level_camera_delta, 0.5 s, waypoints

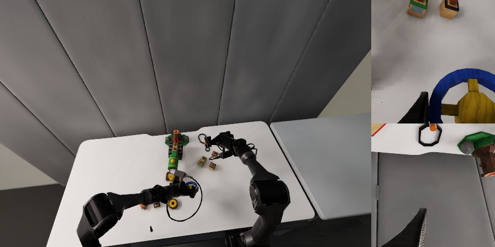R 132 786 573, -39 62 69, -91 -14 -39, 90. L 0 899 346, 55 72 42, 82 -36 -45, 78. Camera 1007, -2 76 65, 100 3 0

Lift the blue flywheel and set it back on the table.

R503500502500501499501 L529569463552564512460
